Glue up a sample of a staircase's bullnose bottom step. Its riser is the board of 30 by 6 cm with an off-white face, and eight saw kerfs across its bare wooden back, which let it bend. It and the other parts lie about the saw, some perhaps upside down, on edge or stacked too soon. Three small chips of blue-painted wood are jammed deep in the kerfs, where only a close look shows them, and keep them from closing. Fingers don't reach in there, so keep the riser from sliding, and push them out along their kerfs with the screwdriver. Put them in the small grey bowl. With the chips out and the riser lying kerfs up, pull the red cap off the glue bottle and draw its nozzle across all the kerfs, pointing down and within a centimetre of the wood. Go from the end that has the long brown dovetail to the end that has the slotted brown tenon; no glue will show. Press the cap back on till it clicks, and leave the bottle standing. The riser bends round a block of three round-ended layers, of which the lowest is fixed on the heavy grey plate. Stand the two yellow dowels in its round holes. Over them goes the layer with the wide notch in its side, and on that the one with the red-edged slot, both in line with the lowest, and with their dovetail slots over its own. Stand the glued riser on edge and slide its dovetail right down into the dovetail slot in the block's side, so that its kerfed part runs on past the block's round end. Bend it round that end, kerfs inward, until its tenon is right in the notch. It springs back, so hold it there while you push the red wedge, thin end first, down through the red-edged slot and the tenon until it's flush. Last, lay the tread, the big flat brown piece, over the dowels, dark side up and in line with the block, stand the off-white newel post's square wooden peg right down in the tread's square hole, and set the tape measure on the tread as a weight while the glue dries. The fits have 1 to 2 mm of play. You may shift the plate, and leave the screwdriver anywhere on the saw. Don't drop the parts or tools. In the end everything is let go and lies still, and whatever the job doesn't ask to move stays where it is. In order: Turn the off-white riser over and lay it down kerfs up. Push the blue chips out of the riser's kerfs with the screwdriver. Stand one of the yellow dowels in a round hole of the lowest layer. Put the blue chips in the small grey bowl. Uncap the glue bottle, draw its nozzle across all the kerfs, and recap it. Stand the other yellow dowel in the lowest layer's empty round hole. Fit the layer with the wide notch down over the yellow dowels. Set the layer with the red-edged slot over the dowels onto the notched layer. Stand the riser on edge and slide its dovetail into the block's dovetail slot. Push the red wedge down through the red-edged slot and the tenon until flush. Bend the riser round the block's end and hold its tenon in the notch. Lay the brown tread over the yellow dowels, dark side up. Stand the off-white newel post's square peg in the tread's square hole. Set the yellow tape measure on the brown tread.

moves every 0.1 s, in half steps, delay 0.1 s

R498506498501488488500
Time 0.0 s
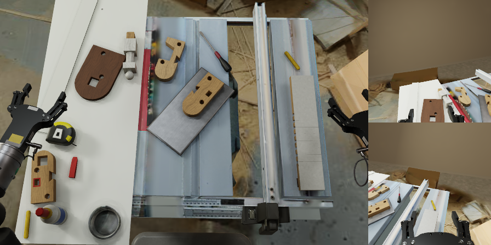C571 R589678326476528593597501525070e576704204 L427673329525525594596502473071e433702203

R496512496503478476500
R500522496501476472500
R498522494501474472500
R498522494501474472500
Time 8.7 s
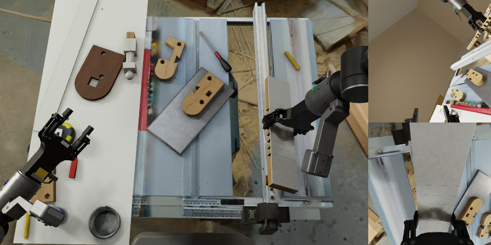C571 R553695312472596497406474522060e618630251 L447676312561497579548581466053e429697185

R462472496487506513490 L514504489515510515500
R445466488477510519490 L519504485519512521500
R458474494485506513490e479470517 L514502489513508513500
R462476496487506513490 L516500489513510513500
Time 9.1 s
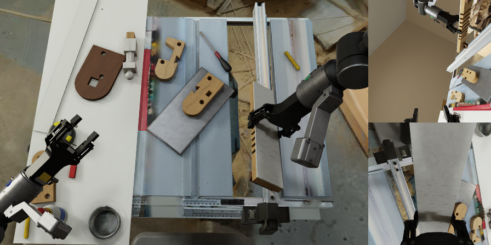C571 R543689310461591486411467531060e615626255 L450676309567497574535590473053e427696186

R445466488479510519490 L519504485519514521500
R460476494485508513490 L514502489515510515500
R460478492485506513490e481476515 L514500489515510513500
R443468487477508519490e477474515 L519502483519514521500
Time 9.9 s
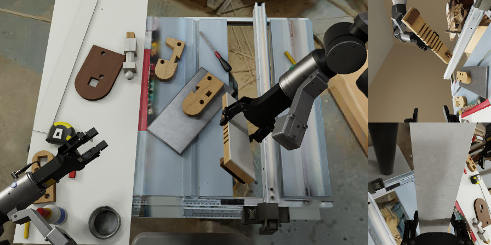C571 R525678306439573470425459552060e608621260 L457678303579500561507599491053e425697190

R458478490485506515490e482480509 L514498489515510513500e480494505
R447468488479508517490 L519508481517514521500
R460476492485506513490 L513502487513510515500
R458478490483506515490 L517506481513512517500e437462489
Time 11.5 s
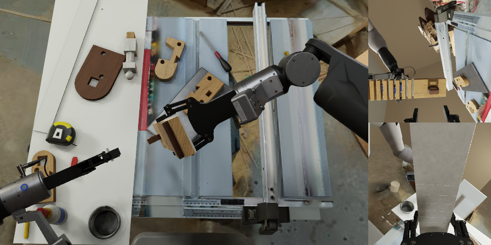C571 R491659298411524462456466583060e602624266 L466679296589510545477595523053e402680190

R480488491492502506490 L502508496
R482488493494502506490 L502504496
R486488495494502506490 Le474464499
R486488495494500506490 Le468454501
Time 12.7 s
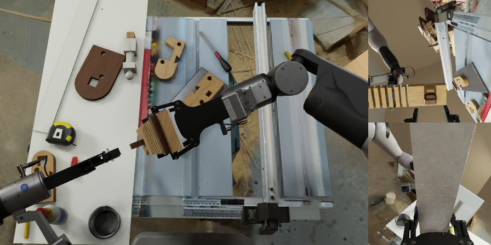C571 R485656296408514463461470587060e601626267 L466679296589511545477595522053e392668191

R500496500
R500496498
R498496500
R498496498
R498494498
R498494498
R498496500
R498496500 L516502509
R498496500 L531506519500504502500
R498496498 L535502518e484490541
R498496498 L523500517500504500500e485488533
R500496498 L519504511
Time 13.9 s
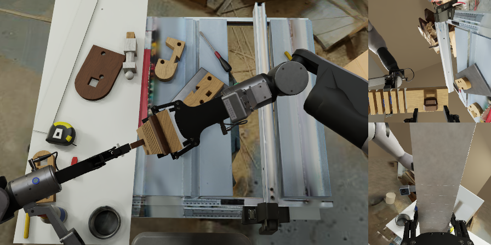C571 R485656296408514463461470587060e601626267 L471680299590512543477595523053e390667195

R500496498 L515502511
R498496498 L512500509
R498496498 L512500507
R498496498 L512500507
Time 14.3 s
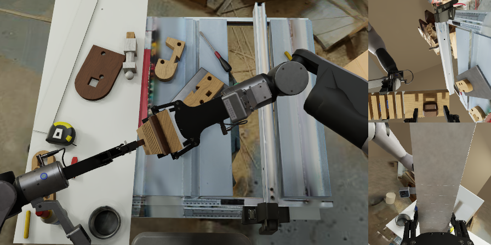C571 R485656296408514463461470587060e601626267 L475681300590512542477595522053e390668199

R500496500 L512500507
R500496500 L512498507
R500496498 L506498506
L502496504
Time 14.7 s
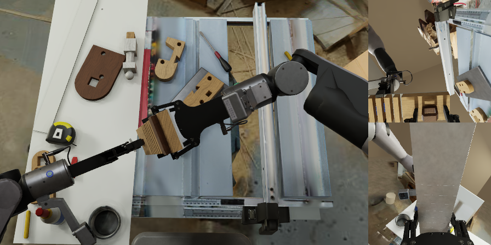C571 R485656296408514463461470587060e601626267 L477681301590512542477595522053e390669200

L500498502
hold
hold
L498500502500500500460
L498500502500500500460
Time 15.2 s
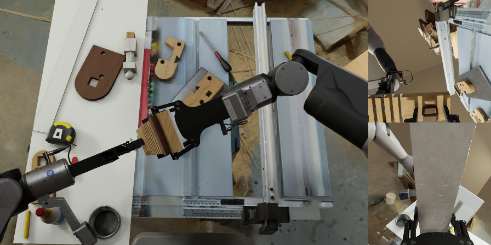C571 R485656296408514463461470587060e601626267 L477681301590512542477595522047e390669200

L498500502500500500460
L498504502500500502469
L498504502500500502469
L498504502500498502469
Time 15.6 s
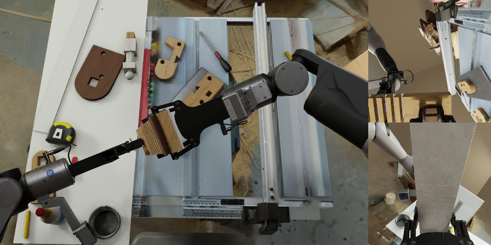C571 R485656296408514463461470587060e601626267 L477681301590511542478595523032e390669201

hold
hold
L498504500
L498504502
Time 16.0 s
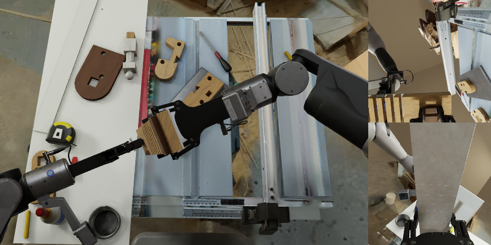C571 R485656296408514463461470587060e601626267 L477681301590511542478595523032e391669200

L498502502
L498502502
L498504502
L498504502
L498502502
L498502502
L498504502
L498504502
L498504502
R498500502500500500514 L498504502
R498500502500500500510 L498504502
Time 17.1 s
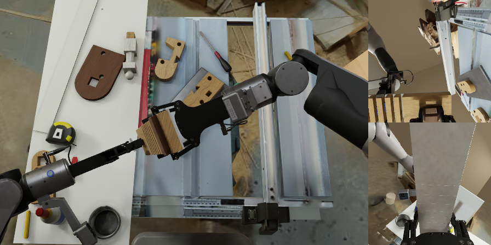C571 R485656296408514463461470587060e601626267 L477681301590511542477595523032e391669200

R500500500500500500509
R502508500 L502490498
R502510498 L502490498
R502510498 L502494498
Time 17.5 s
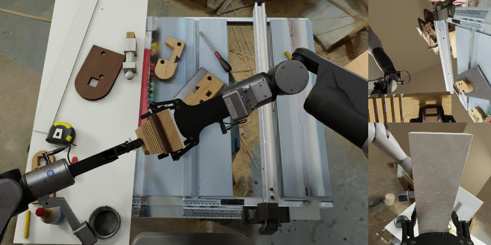C571 R485654296408513463461470587069e601626267 L477682302590513543476595522032e391669200

R502510498 L502496498
R529506511 L502496498
R557502521 L502496498
R543500522 L502496498
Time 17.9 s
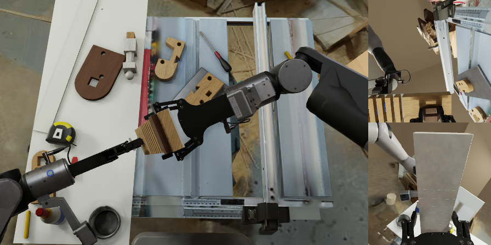C571 R489654297408513462460470587069e602626266 L477682302590512543476595522032e391669200

R533522529510504492500 L502496498
R536542534517502481500 L502496498
R532556545523506475500 L496510494495502512490
R520562541525506475500 L489524488487502529490
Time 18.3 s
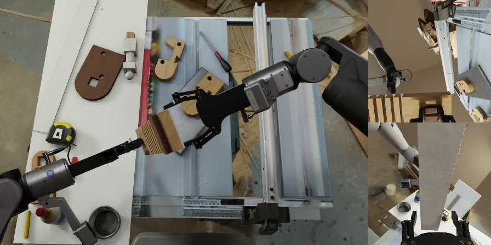C571 R496659304409524466459465585069e603625265 L477682302589514542475594522032e390668201

R516562537527504475500 L487530487488504535490
R518562539527504475500 L489530486488504535490
R520558541529502475500e492496504 L487532487488504535490
R520558541529502475500e492500504 L487530487488504537490
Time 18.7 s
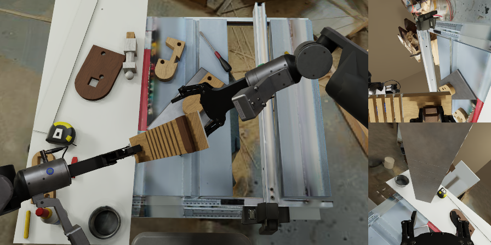C571 R500671312414546476455456578069e602622266 L474688299584539538454588513032e385657203

R520552543529500479500 L487530489488502537490
R522552541529498479500 L487528489488504535490
R524552543529498479500 L487528489488504535490
R526550541529496479500 L486526493490502537490
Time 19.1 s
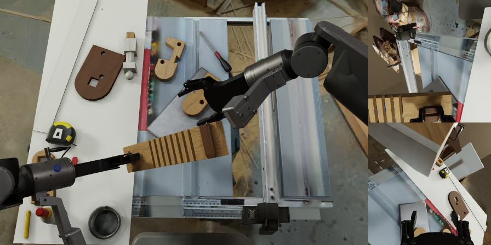C571 R504681321423562488447447567069e600621267 L471695296572562531433574505032e381646210

R526548543529494479500 L490522492490504535490
R526546543529494479500 L494518492489504531490
R526544543529492479500 L496518496491504530490
R528542541529490479500 L494520494491504532490
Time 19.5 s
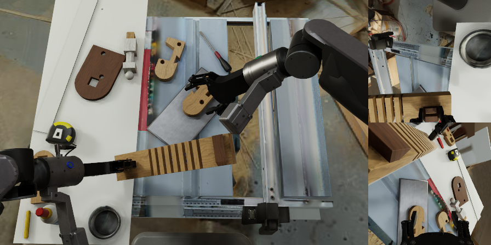C571 R509690330433574500437443552069e598620268 L467702293553582522416554500032e383651217

R526538543529490479500e492512506 L496520494489504533490
R526538541527488481500e492516506 L496520494489504533490
R522536539525486483500 L496522494489504531490e511474568
R526536539527486481500 L492524494487504531490e499422574
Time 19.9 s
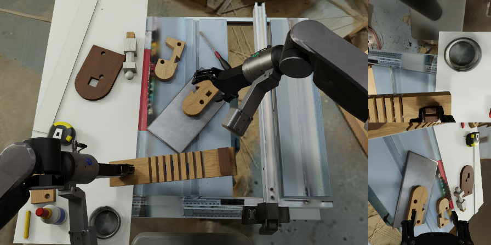C571 R514697339443582512425443533069e596621269 L466708291532594513405532498032e387656228

R526534539527484481500 L478526497488502537490
R526534537523482479500 L476524499490502540490
R526534535523482479500 L480528499492504538490e530408585
R524534535523480479500 L478530501492504536490e540420578
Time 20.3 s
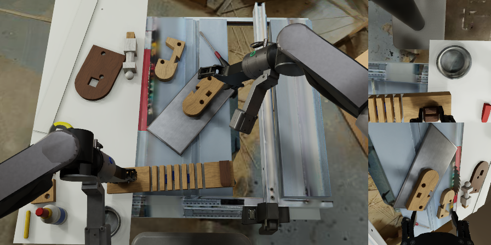C571 R519702347453585522415449512069e593621271 L464714288510599503401510497032e389642243

R525534533521478479500 L484528503495502520490
R524532535519478479500e484520511 L492526508500500508490
R525530533519478479500e484520511 L496524504
R519528531517478481500 L498522500e506478510
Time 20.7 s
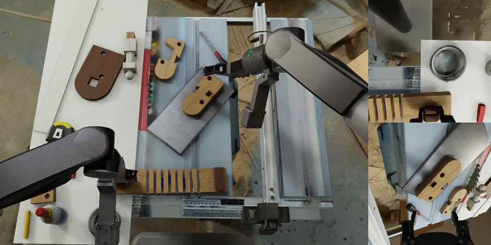C571 R524708355461587529408463490069e589623273 L462720288498600500400498499032e394634252

R521528531517476477500 L498514500e506468510
R525530531515476477500 L492502506
R515522515507488486500 L492500504
R517520515507490486500 L494500504
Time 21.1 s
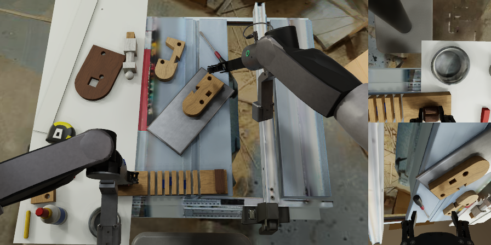C571 R527712361468589534407477471069e585625274 L462722287498600499400498499032e395630253

R517518517509484484500 L496500504e506466508
R517520517507484486500 L496500504e510460508
R512514509504492490500 L492500504
R512514507504494492500 L492500504
